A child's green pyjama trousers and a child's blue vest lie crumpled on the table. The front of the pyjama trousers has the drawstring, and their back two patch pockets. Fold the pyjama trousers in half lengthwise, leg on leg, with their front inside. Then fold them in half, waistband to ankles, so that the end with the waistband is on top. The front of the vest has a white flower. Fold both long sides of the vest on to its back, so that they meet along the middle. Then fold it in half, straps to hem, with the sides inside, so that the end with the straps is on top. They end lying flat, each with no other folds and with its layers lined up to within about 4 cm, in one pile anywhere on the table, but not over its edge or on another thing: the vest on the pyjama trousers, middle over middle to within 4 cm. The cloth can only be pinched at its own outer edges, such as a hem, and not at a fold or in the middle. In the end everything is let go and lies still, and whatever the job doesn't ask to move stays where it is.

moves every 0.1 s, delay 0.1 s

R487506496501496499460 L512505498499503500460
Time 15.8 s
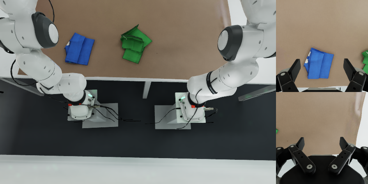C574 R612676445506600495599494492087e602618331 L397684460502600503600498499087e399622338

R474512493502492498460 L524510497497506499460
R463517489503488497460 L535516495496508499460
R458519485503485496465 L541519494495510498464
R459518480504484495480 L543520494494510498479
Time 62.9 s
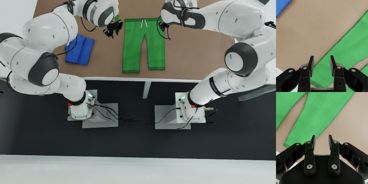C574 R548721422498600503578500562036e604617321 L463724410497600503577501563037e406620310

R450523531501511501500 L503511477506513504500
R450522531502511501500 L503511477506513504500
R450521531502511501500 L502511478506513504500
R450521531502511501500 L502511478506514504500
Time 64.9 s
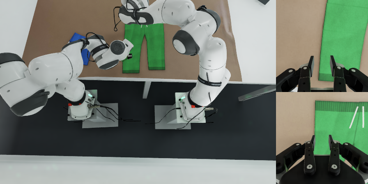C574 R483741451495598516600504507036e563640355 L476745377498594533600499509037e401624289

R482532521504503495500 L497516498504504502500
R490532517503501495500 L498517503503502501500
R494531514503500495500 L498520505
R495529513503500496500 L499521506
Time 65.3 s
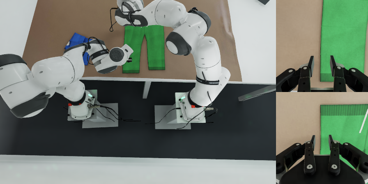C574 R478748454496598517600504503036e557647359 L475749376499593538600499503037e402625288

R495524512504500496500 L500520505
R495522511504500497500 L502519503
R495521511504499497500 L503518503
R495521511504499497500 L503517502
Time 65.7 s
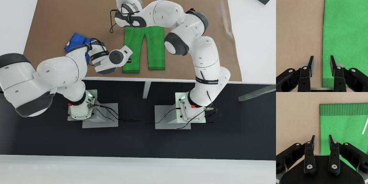C574 R478752455497599517600503502036e556649360 L474753377499592539600500503037e405625289

R495521512504499497500 L503517502
R495522512504499498500 L503517502
R495521512504499498500 L503516502
R495518512504499498500 L503513501
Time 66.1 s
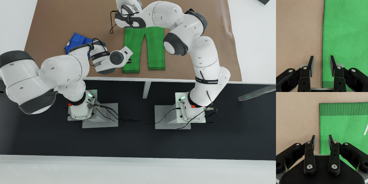C574 R478755455497599517600502502036e555650361 L474756378499592539600500503037e408624291

R495515511504499498500 L503510501
R495513511504499498500 L504508501
R496512510504499498500 L504507501
R496513510504499497500 L504507500
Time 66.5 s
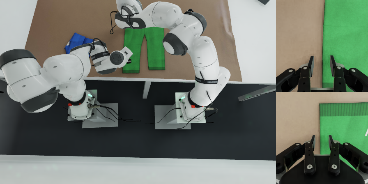C574 R478756455497598517600502502036e555651361 L474757378499592539600500503037e410624293

R496512509504499497500 L504506500
R496509506503499498500 L504504500
R496505503 L505501501
L504499501
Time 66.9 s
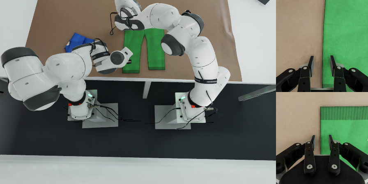C574 R477759458499598520600500503036e553654362 L474759378498593538600500504037e411624294

R501497500 L502499500
R502496500
R503497499 L498499500
R503498498 L498499500
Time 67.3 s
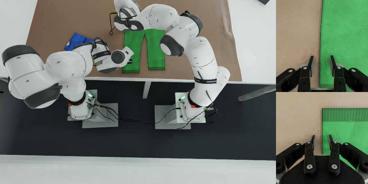C574 R476759458499598521600500503036e552655362 L476759378499593537600500504037e412623296

R503498497 L498499500
R503498497 L498499500
R503498497 L498499500
R503498497 L498499500
R503498497 L498499500
R503499497 L498499500
R503499496 L498498500
R503500497 L499498500
R502500497 L499498500
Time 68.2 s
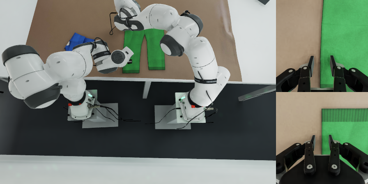C574 R476759458499598521600500503036e553654362 L475759378499593537600500504037e412623296

R501500498 L499498500
L499498500
L499498500
L499498500
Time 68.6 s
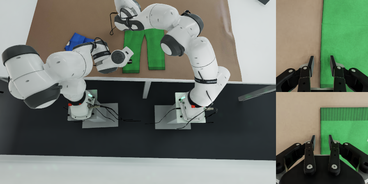C574 R477759458499598521600500503036e553654362 L475759378498593537600500504037e412623296

L499498501
L499498501
L499498501
L499498501
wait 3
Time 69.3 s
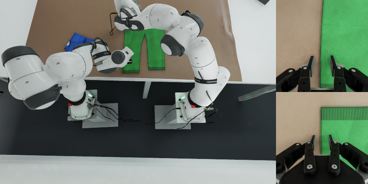C574 R477759458499598521600500503036e553654362 L475758378498593538600500504037e411623295

hold
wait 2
Le494496514
Le487492526
L500502498e482490539
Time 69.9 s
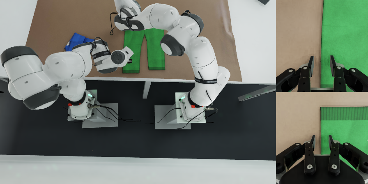C574 R477759458499598520600500503036e553654362 L475757379498592539600501503037e410623296

L503506495e481489550
L504511494495500500500
L504512496496500501500
L504508501
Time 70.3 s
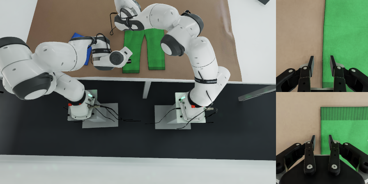C574 R477759458499598520600500503036e553654362 L474757377499592538600500504037e404621303

L504502505
L503497507
L501496506
L499496504
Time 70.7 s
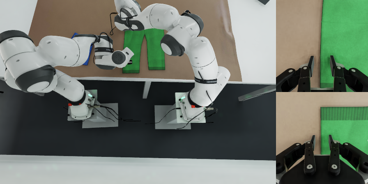C574 R477759458499598521600500503036e553654362 L476759377498593537600501504037e405620309

L498497501
L498498500
L498498499
L498498499
L498498499
L498498499
L498498499
L498498499
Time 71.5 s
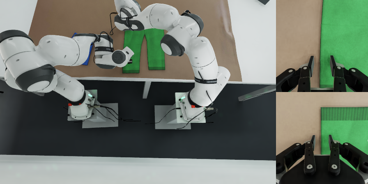C574 R477759458499598521600500503036e553654362 L476759378498593537600501504037e405620309

L498498499
L498498500
L498498500
L498499500
L498499500
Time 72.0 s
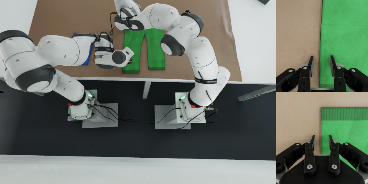C574 R477759458499598521600500503036e553654362 L476759378498593537600501504037e405620309

hold
hold
hold
hold
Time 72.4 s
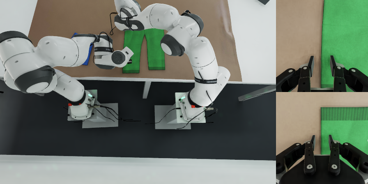C574 R477759458499598521600500503036e553654362 L475758378498593538600501504037e405620308

hold
R500501500500500500463 L501501499499500499463
R500501500500500500463 L501501499499500499463
R500501500500500500464 L501501499499500499463
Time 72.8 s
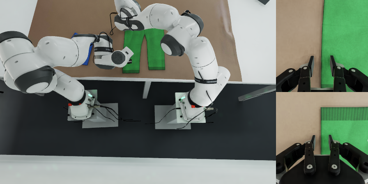C574 R477759458499598521600500503028e553654362 L475758378498592538600501504029e405620308

R500501500500500500479 L501500500499500499478
R500501500500500500490 L501500500499500499488
R500501500500500500490 L501500500499500499488
R500501500500500500490 L501501499499500500488
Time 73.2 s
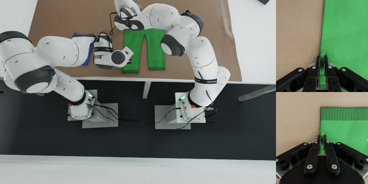C574 R477759458499598521600500503010e553654362 L475758378498593538600501504011e405620308

R500501500
R500501500
hold
R500501500
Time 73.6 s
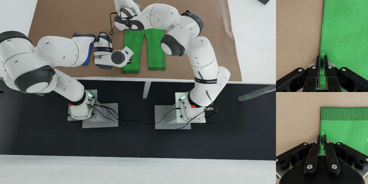C574 R477759458499598521600500503010e553654362 L475758378498593538600500504011e404620308

R500500500
R499500500
hold
hold
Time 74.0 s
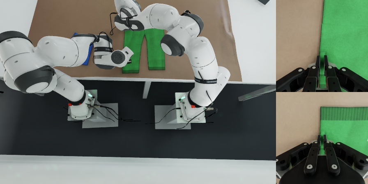C574 R477759458499598520600500503010e553654362 L475758378498593537600500504011e404620308

R504479501500500504490 L503484500500501504490
R509458501500500508490 L507467501500500508490
R515438501499500512490 L512450503501501511490
R521426497498500515490 L517438505502501512490
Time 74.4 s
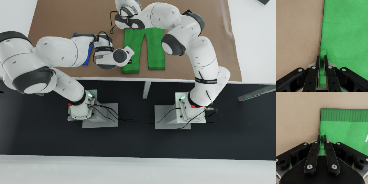C574 R477755460497598521600502504010e555652362 L475755377494593535600505504011e403620307

R531425492498500516490 L523437506502501512490
R539431488498500516490 L528441506502500512490
R547440486498500516490 L535449507501500512490
R553448486498500515490 L541456506500500513490
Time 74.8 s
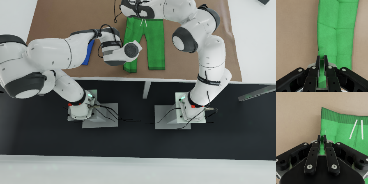C574 R485733463484597520599515504010e566640358 L481737378483591538598517503011e400620305

R552459486499501513490 L547468506498499512490
R549467487499501512490 L550479507497499511490
R543477487499501511490 L553490511497499510490
R539484488499501511490 L555496516499499509490
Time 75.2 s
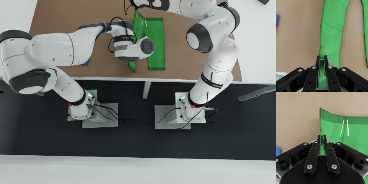C574 R500720463474595519596526505010e578630353 L491725376474589538596528501011e406620310

R537491490500502510490 L557502518500498508490
R536495491500502509490 L559505517501497507490
R535498491500502508490 L560506517501496506490
R534498491500502508490 L560507516501496506490
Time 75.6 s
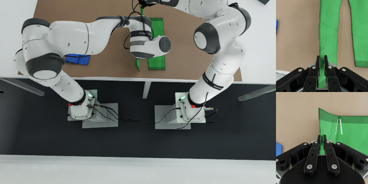C574 R510718463467593518594533505010e584627349 L505723377467587537593536499011e418622324

R534497492501502509490 L560507516501496505490
R535497492501502509490 L560507516502496505490
R538501492501502508490 L559510516502496505490
R540504492500503508490 L559513517502496505490
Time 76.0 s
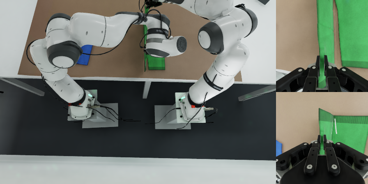C574 R520719463461591517592538505010e587625347 L519723378462585536591541498011e432629336

R542510493500503508490 L555519517502495505490
R543515494501503508490 L552524519503495505490
R543521494501503507490 L547529519503495504490
R542524494501503507490 L542531519503495504490
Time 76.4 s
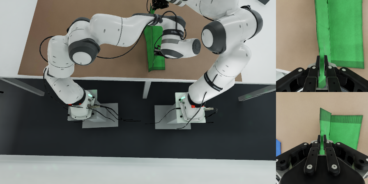C574 R531723463456588517590544505010e590624347 L533727378458583536589546497011e447641343

R539528494501503506490 L537532519503495503490
R536531496501503505490 L532532520504495503490
R531536497501504504490 L527533520504495502490
R527541499501504503490 L523534519504496502490
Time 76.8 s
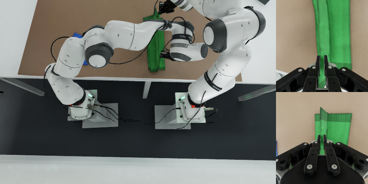C574 R540730463452586516588548506010e592624347 L542734379455582535587549497011e457651345

R523546501501504502490 L519534519504496501490
R521548501500504502490 L516534519504497501490
R515535502500504501490 L511525519504497500490
R511521502501503501490 L508516519504497500490
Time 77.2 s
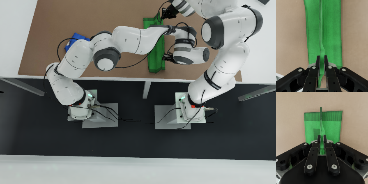C574 R547744462450585516587549505010e592626352 L547745379453581535586551497011e464660345

R506507502501503501527 L506508520504497499525
R503500502502504502527 L505504520505497499525
R503498502502504502527 L504503519505497499525
R503498502501504502517 L504504519505497500517
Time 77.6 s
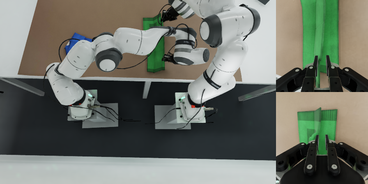C574 R549748462451585516587549505025e591628355 L548746379453581535586551498025e465663345

R503499500501503501505 L503506515504497500505
R503500498 L502506509502497500500
R503500497 L501505503
R502500496
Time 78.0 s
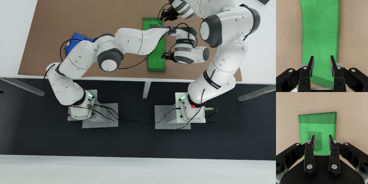C574 R549748463450585519586550503037e592628355 L549748384453580536586551501036e466665345

R501499496 L500498499
R500498497 L500496499
R500497498 L499496499
R500497498 L498498500
